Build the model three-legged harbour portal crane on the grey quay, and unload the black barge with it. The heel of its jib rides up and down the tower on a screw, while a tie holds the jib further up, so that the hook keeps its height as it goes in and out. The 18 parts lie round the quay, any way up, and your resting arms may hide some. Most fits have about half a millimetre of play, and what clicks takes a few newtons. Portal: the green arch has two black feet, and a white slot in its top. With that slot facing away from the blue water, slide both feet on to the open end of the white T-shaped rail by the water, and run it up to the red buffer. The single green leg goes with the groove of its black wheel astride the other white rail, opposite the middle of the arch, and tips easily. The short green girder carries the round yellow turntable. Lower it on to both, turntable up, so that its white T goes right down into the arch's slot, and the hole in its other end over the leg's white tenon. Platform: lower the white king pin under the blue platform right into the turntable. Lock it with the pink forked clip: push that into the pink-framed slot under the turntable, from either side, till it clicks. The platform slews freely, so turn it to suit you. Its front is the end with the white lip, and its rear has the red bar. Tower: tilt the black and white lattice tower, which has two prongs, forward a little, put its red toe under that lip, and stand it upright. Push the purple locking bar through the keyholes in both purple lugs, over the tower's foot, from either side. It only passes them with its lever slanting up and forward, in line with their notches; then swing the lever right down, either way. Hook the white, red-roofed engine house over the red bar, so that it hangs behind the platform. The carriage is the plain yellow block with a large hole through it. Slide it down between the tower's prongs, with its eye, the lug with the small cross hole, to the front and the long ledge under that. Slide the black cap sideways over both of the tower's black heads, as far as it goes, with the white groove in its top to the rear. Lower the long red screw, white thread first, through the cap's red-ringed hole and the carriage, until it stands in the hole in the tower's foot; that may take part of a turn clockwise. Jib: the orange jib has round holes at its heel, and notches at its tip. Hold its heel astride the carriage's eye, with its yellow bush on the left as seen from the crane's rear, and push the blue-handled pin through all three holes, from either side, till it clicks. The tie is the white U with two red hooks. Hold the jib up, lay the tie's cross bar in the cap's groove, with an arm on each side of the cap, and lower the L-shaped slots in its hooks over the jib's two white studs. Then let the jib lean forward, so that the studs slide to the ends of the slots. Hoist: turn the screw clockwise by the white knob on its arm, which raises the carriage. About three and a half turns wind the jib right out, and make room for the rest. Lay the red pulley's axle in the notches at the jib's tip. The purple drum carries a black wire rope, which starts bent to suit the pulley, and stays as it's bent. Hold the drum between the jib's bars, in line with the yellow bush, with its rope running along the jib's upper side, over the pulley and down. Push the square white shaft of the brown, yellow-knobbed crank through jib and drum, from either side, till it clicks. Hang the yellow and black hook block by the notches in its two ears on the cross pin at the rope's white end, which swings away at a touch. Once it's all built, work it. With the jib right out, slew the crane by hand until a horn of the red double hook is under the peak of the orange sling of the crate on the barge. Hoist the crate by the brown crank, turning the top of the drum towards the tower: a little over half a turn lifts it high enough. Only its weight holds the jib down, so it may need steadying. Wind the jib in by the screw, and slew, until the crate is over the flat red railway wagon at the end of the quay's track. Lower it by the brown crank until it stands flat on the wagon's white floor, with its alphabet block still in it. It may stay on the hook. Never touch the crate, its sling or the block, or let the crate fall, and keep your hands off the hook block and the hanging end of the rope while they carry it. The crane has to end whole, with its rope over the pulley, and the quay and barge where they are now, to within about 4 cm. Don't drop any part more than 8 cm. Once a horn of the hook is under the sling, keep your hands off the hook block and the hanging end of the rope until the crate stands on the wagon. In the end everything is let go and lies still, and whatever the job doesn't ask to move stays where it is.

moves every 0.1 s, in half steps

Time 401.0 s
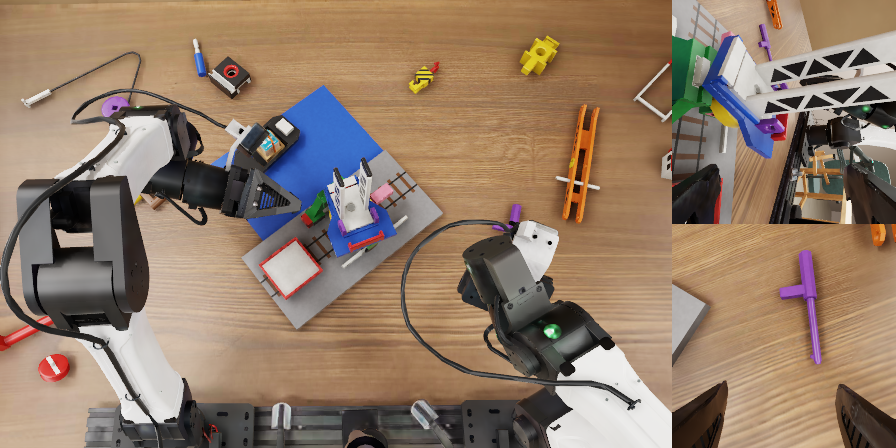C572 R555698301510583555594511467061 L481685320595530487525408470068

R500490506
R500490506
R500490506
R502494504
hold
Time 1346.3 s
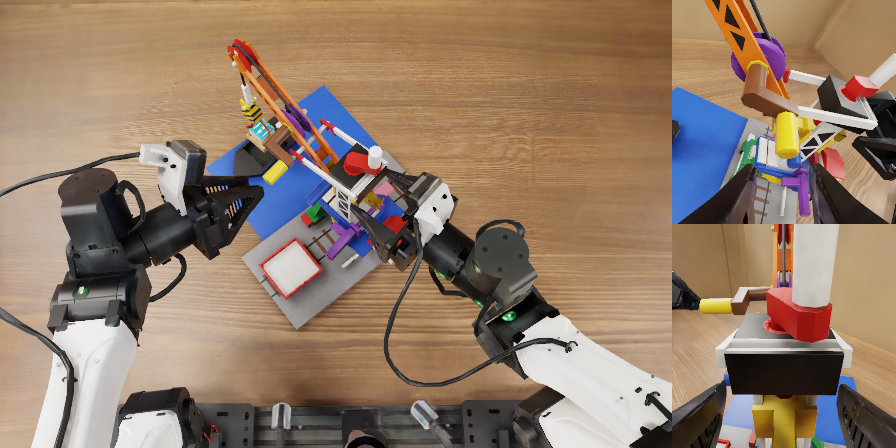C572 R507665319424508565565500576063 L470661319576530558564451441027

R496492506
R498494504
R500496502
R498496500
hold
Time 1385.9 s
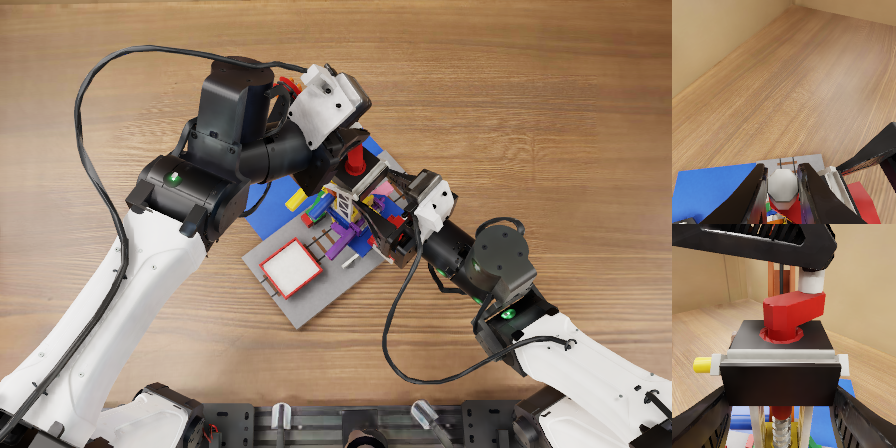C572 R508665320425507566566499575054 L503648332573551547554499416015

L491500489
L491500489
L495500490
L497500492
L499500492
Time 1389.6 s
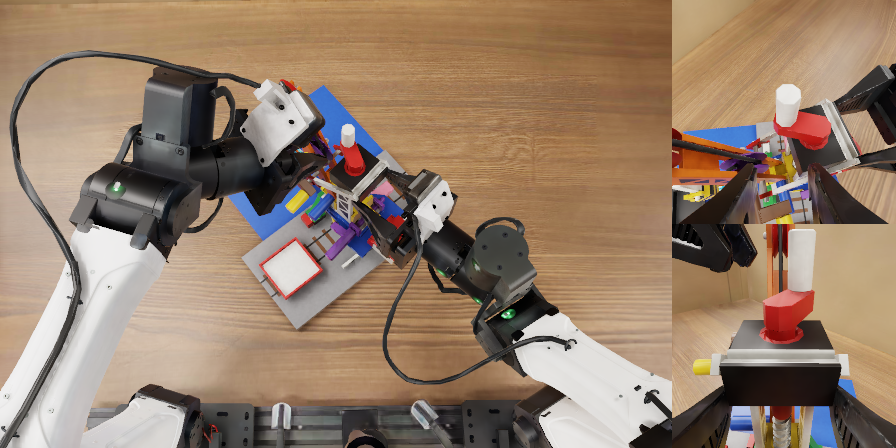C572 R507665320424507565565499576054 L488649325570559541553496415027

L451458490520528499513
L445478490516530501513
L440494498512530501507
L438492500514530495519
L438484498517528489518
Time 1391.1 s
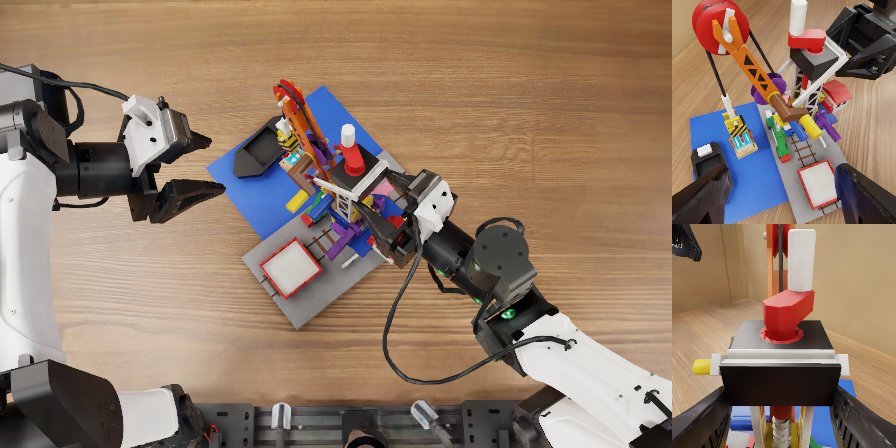C572 R507665320424507565565499576054 L460650320581552527534496406057

L481470509515500487500
L485472509515500489500
L489474509513500491500
L495474510511500491500
L497476510511500493500
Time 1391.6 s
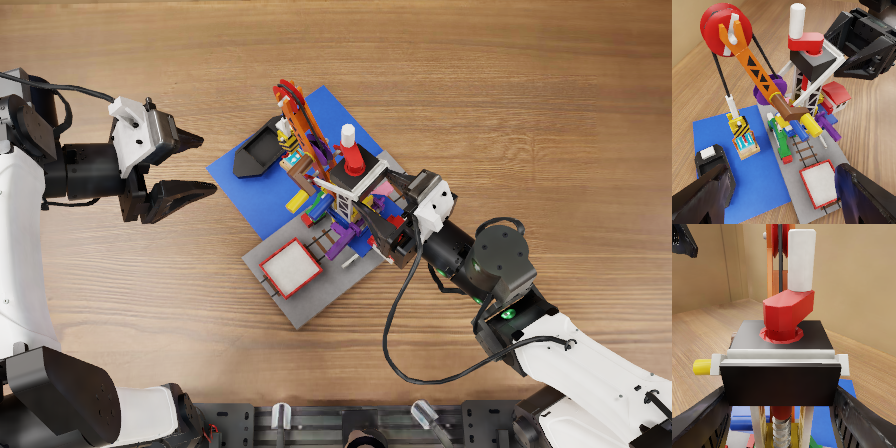C572 R507665320424507565565499576054 L458649320583549527532497405057

L497476510509498493500
L497476510509498493500
L497482508506498494500
L500490504
L500494502
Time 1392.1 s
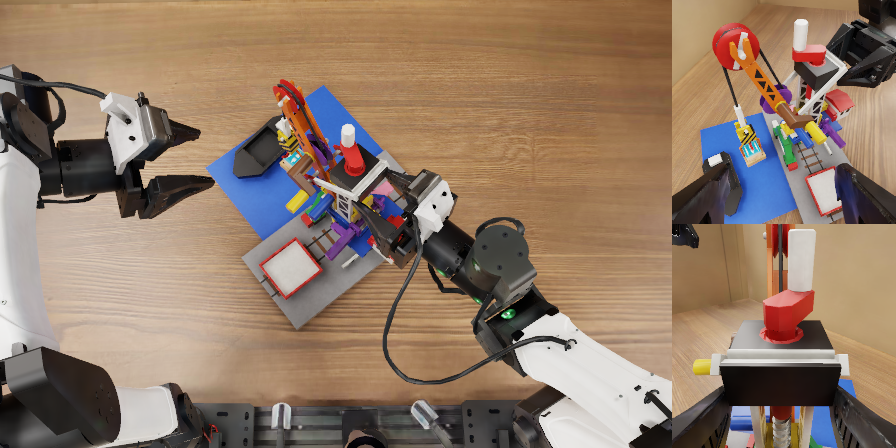C572 R507665320424507565565499576054 L458646321584546529533500406057

hold
hold
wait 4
R500500500500496500500
hold
R500502502500494500500
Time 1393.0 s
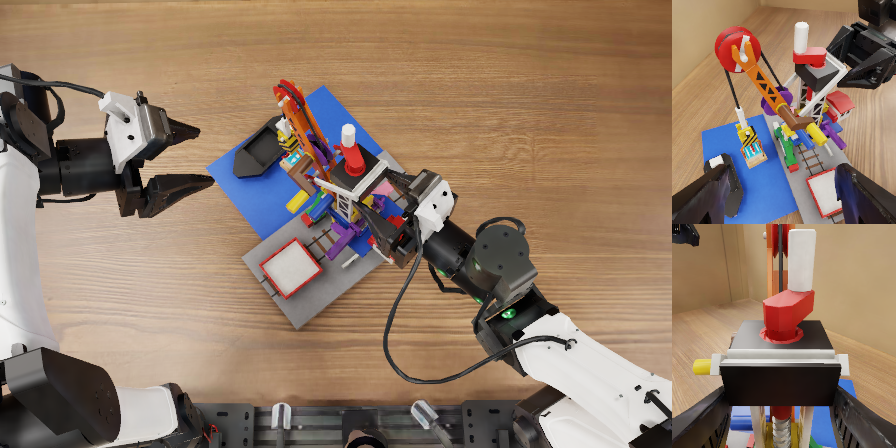C572 R508665320424507565565499576054 L458646321584546529533500406057

R500502502500492500500
R500502502500488500500
R500500502500486500500
R498500502500484498500
R498500504500484498500
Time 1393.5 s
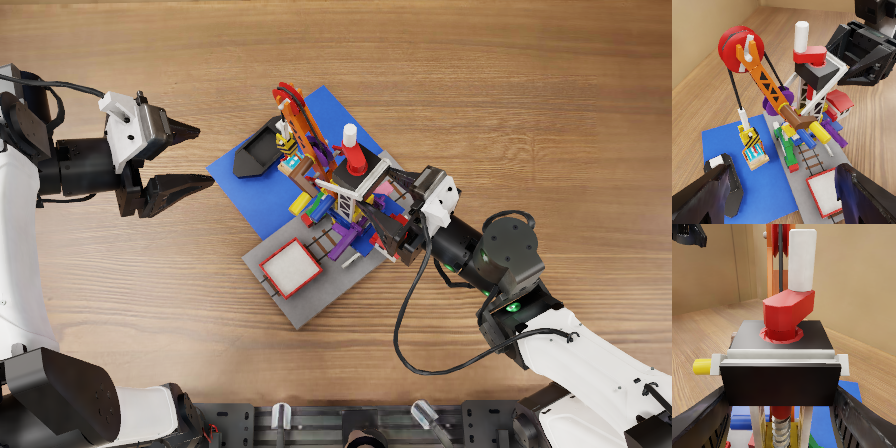C572 R508665321420507560560500580054 L458646322584546529533500406057

R496500504500482498500
R496500502500480498500
R496500502500478498500
R496500502500476498500
R496500502500476498500
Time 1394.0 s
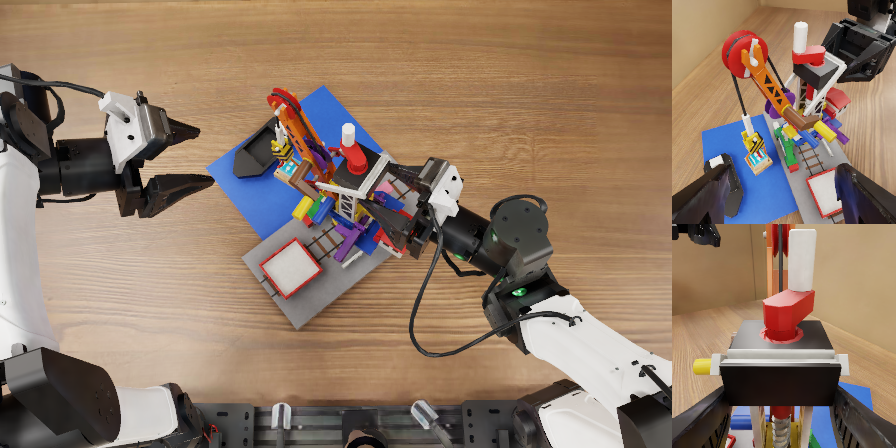C572 R509665322414507551552500586054 L458646322584546529533500406057

R496500502500476498500
R496500502502474498500
R496500502500474498500
R496500502500472500500
R498500502500472500500
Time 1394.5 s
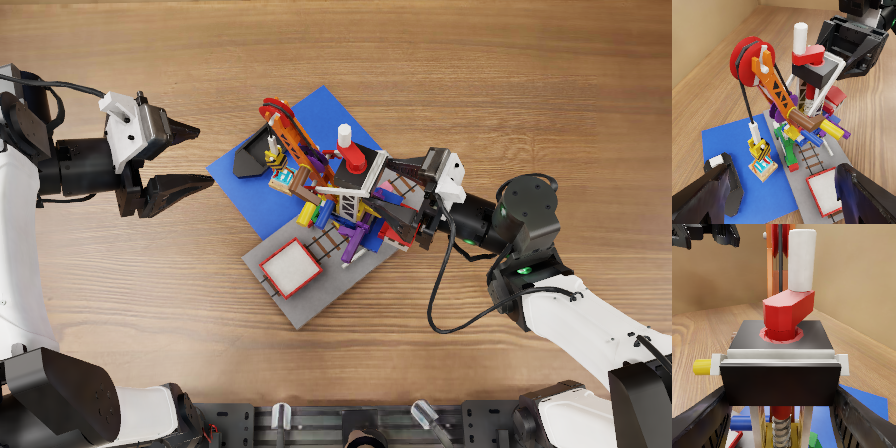C572 R509665323408507539539500592054 L458646321584546529533500406057

R498500502500472500500
R498500502500474498500
R498500502500474498500
R498500502500474500500
R498500502500474500500
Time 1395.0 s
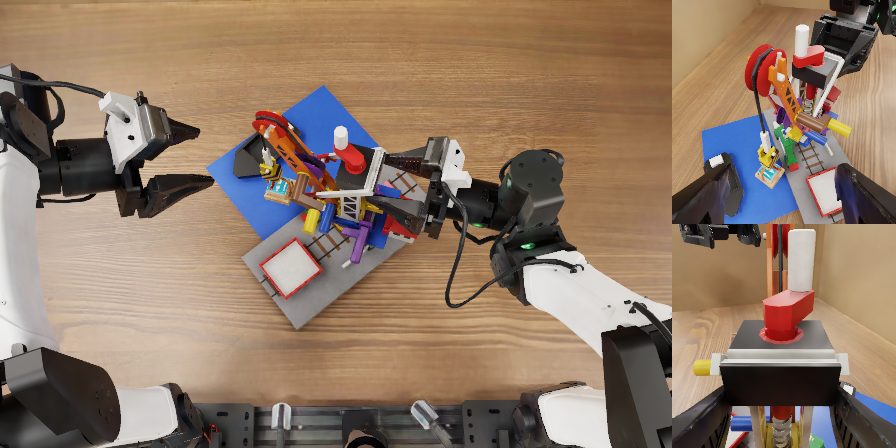C572 R509665324403507525525500597054 L458646321584546529533500406057

R498500502500474500500
R498498502500476500500
R498498502500476500500
R500498502500476500500
R500498500500476500500
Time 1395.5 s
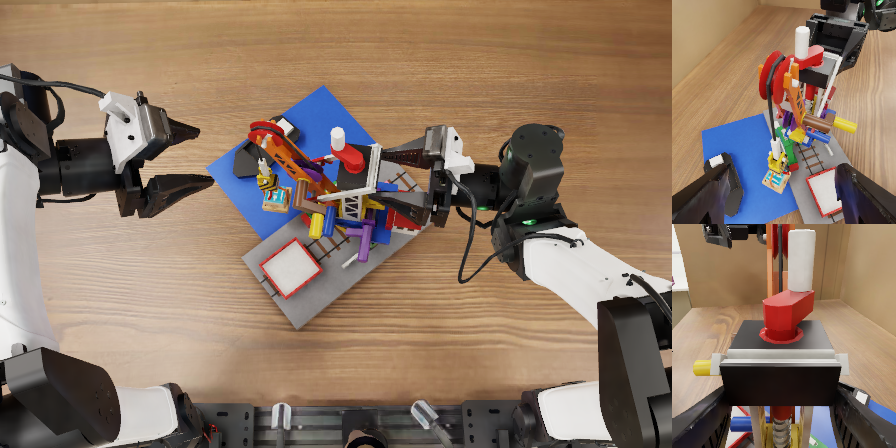C572 R508665325401508512512501599054 L458646321584546529533500406057

R500498500500478500500
R500498500502480500500
R500498500502480502500
R500498500502480502500
R500498500502482502500
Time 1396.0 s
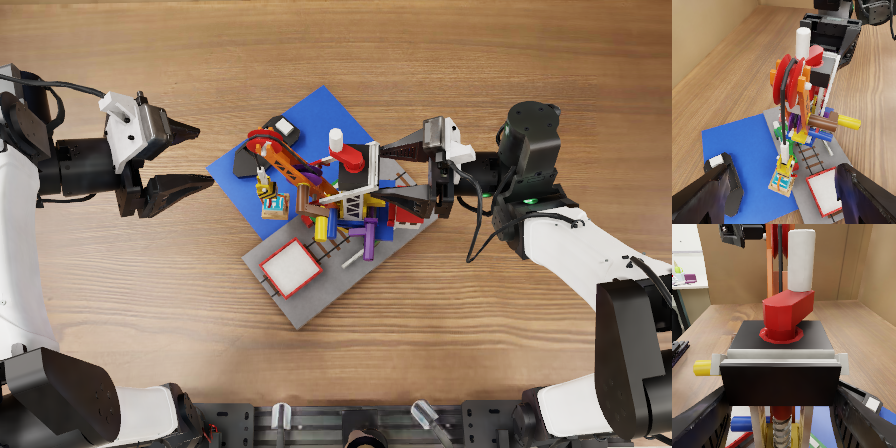C572 R508664325400508502502501600054 L458646321584546529533500406057

R500498498502484502500
R500498498502486502500
R500498498502488502500
R500498498502490502500
R500498498500490502500
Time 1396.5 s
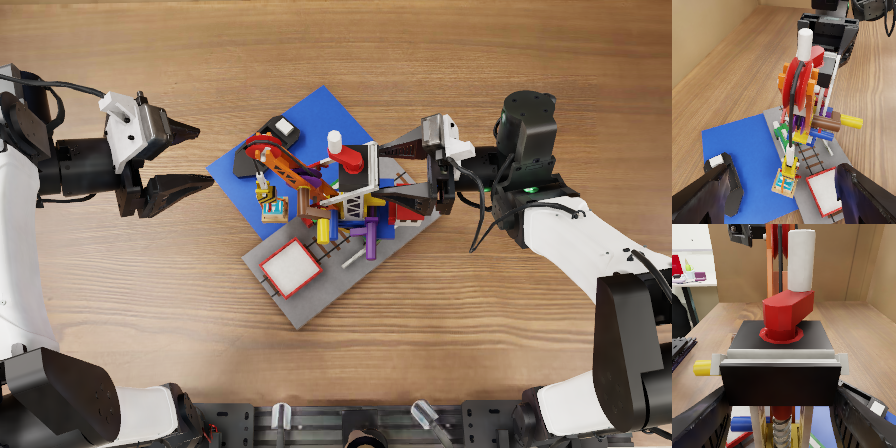C572 R508664325400508497497501600054 L458646321584546529533500406057

R502498500500492502500
R502498498500494502500
hold
hold
hold
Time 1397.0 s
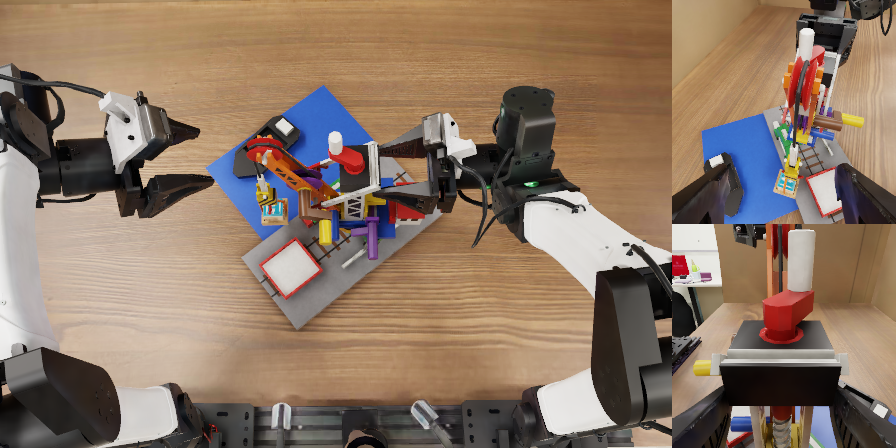C572 R508665325400508495495500600054 L458646321584546529533500406057

hold
hold
hold
L518506505500506500500
L537510511502514502500
L549516511500520504500
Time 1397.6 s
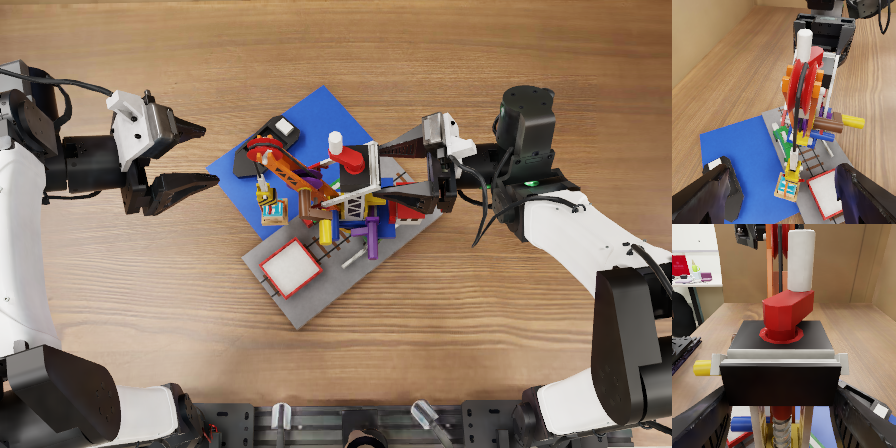C572 R508665326400508495495500600054 L460647322585546526529501404057

L553520510498522504500
L548520507498520502500
L542520503500520502500
L530514500502514502500
L526512500504514502500
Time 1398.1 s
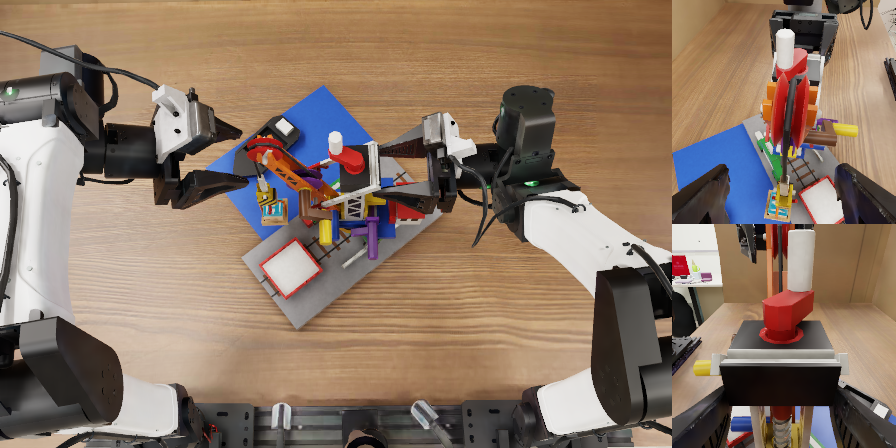C572 R508665326400508495495500600054 L468650323587547515518498402057

L524510500504514500500
L526512502504514500500
L520510499502512500500
L520506497502510500500
L520506499504510500500
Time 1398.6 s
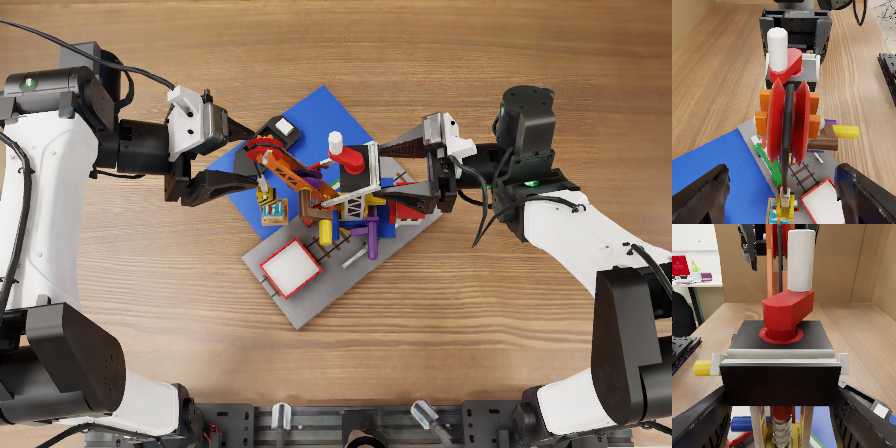C572 R508665326400508495495500600054 L471652323587547510512499401057

L522508498502512500500
L522510498502512500500
L518508499502510500500
L514504497502506500500
L508502499
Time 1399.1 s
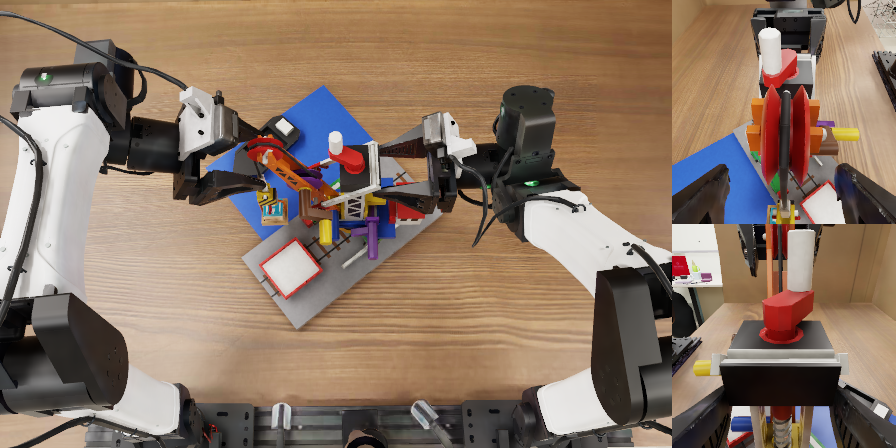C572 R508665326400508495495501600054 L474653324588547507508500400057

L508502497
L508500497
L508502497
L506502496
L504500498
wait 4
L506504500
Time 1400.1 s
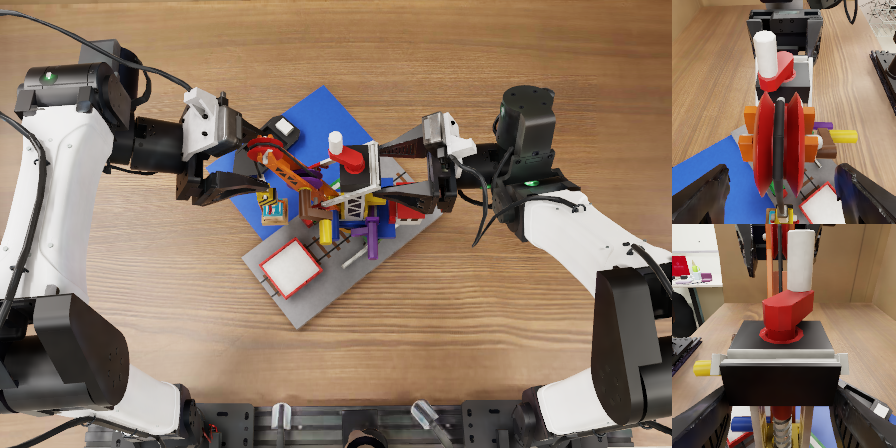C572 R508665326400508495495501600054 L475653323588547506507500400057

L512506503502502500500
L516510501
L516512499496502502500
L510512495492500501500
L510516495492500501500
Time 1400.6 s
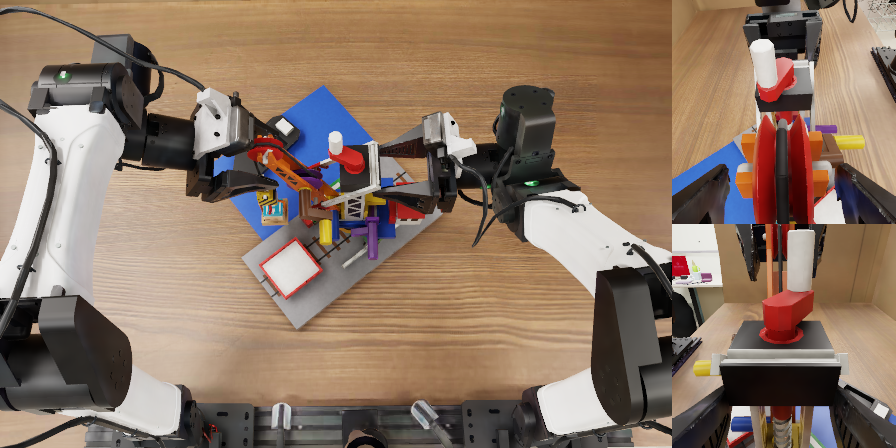C572 R508665326400507495495501600054 L478654324588548505504504400057

L510516497494498502500
L510518497492498499500
L511518493490498499500
L513516493492500501500
L511514493492500501500
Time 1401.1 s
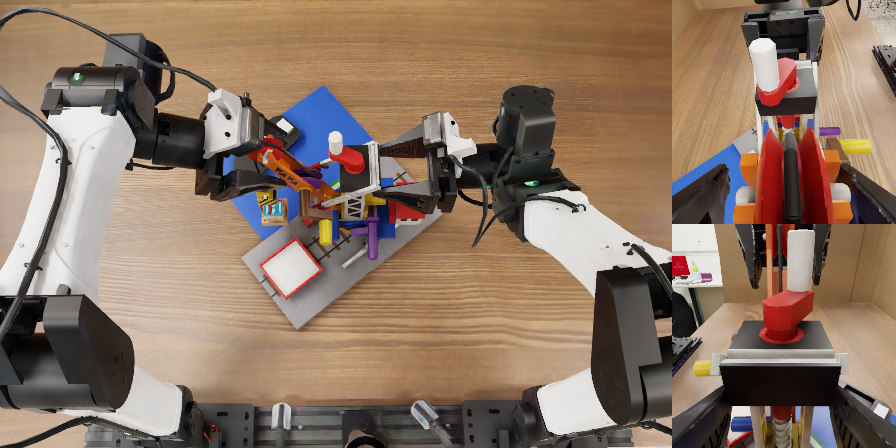C572 R508665326400507495495501600054 L480655325588548504502504400057

L507512492492498499500
L500512494494498500500
L498510494492498499500
L499508492494498500500
L498508494494498500500
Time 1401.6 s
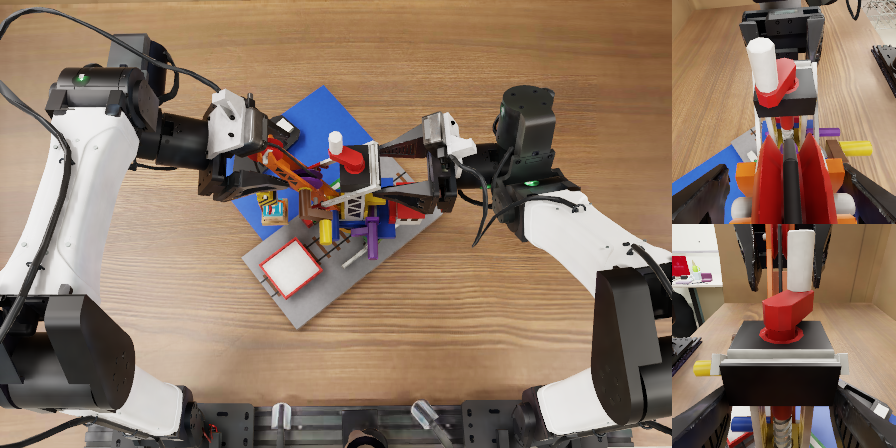C572 R508665326400507495495501600054 L481656324588548504502503400057

L498508494494498500500
L500502496
hold
hold
hold
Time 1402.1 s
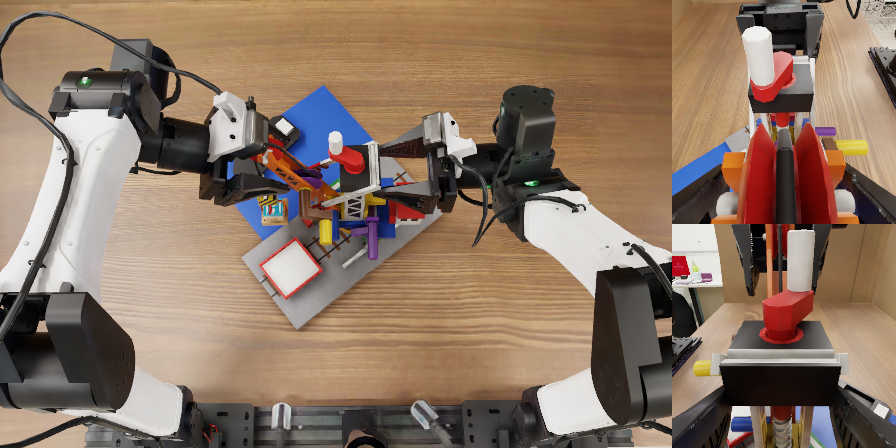C572 R508665326400507495495501600054 L481657324588548503503500400057

hold
hold
hold
hold
hold
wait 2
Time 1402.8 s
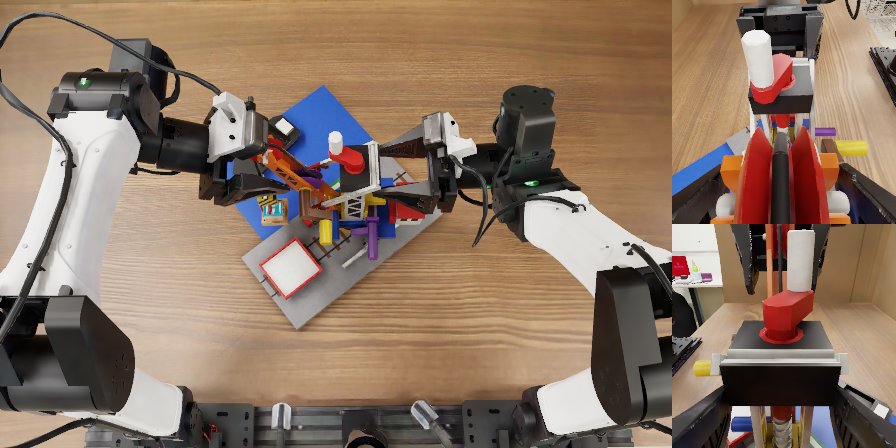C572 R508664326400507495495501600054 L481657324588548503503501400057

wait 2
L498500502500500500495
L496500504500498500495
L496500504500498500490
L496500502500498500490
L498500500500500500490
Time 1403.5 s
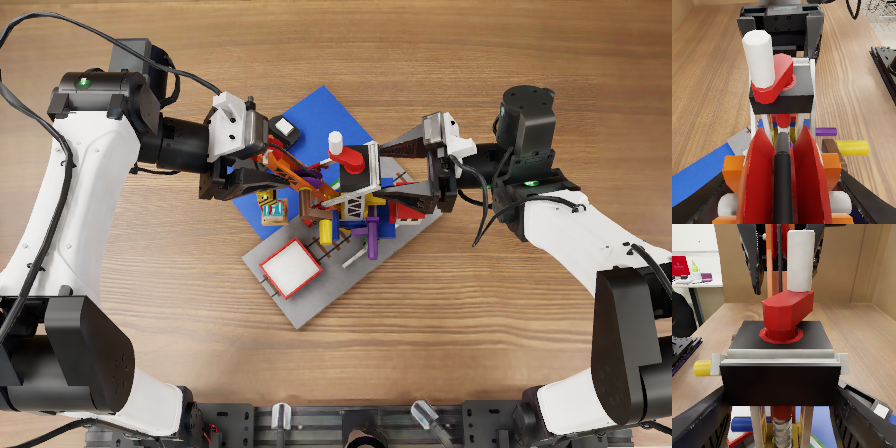C572 R508664326400507495495501600054 L481657324588548503503501400043

L498500500500500500490
L498500500500500500490
L498500500500500500490
L498500500500500500490
L498500500500500500490
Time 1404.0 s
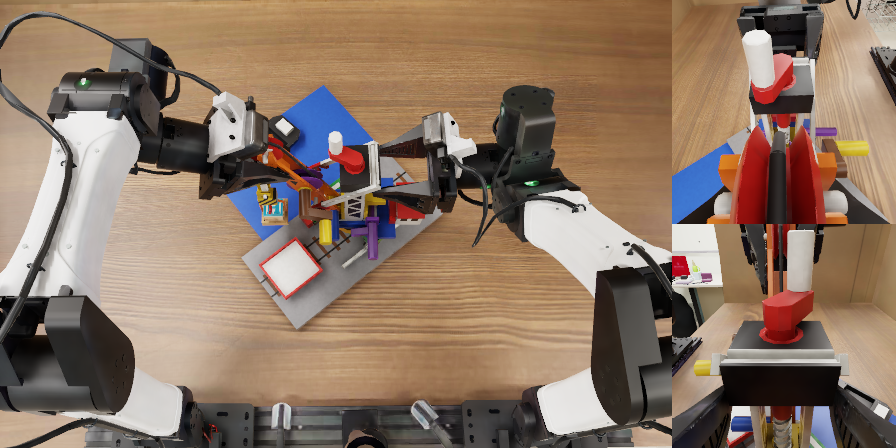C572 R508664326400507495495501600054 L481657324588548503503501400028

L498500500500500500490
L500500500500500500495
L498500502500500500495
R500500500500500500514 L498500500498500500495
R500500498500500500511 L500500502500500500505
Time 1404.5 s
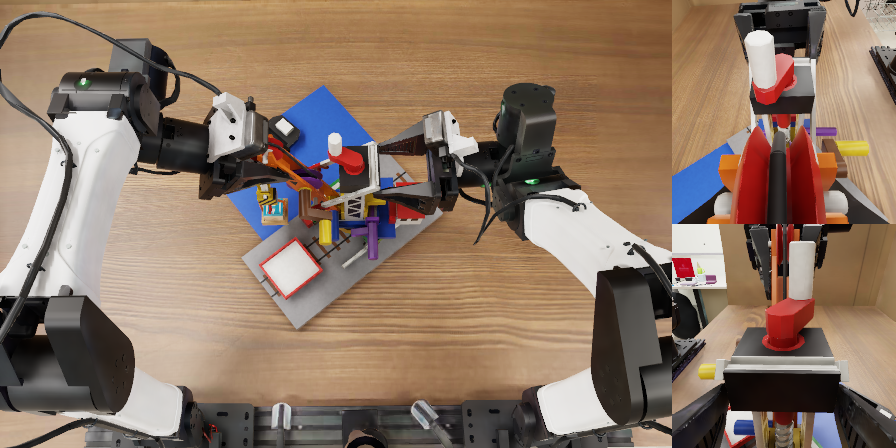C572 R508663325400506492492501600062 L481657324588548503503502400027

R500508502498504498505
R502516506500508496500
R502516506500508496500
R500514506500508496500
R500516506500508496500
R500514504500508496500
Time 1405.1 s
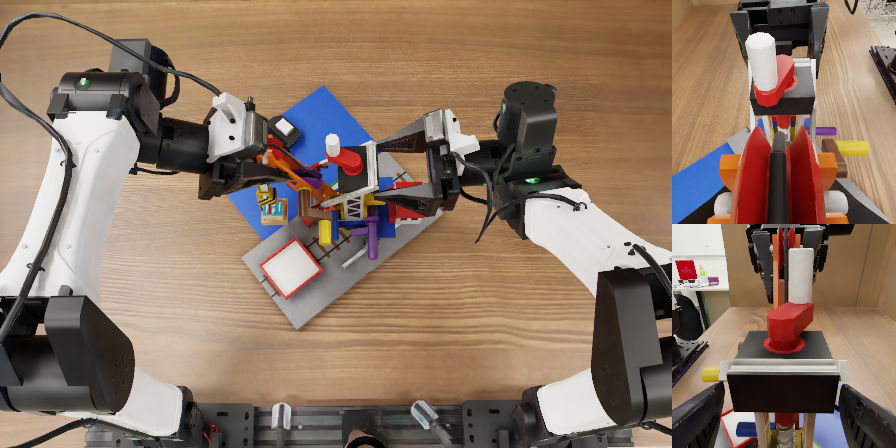C572 R508663325400506492492501600065 L481657324588548503503502400027

R500514504500506496500
R500512502
R500510502
R500508500
R500508500
